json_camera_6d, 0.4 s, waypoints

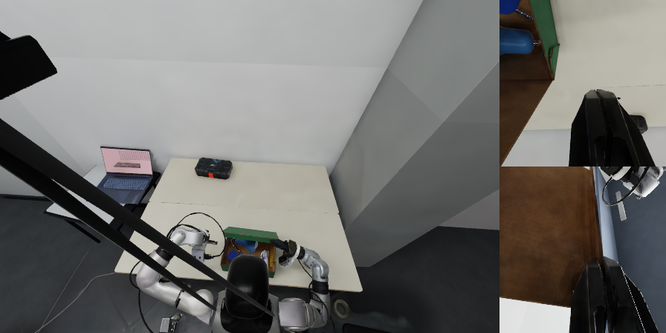R 98 315 794, -91 -41 1, -11 23 -97, 3. L -188 316 839, 3 35 94, -99 -11 8, 0. Camera 1034, 0 -69 -72
{"right": {"position": [0.098, 0.315, 0.794], "rotation": [-0.390, 0.883, 0.261, -0.114, 0.235, -0.965], "gripper": 0.003}, "left": {"position": [-0.188, 0.316, 0.839], "rotation": [-0.125, 0.930, -0.346, -0.992, -0.105, 0.075], "gripper": 0.000}}

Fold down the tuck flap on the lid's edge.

{"right": {"position": [0.093, 0.345, 0.794], "rotation": [-0.307, 0.866, 0.394, -0.112, 0.378, -0.919], "gripper": 0.000}, "left": {"position": [-0.181, 0.282, 0.800], "rotation": [-0.121, 0.939, -0.323, -0.991, -0.097, 0.090], "gripper": 0.000}}
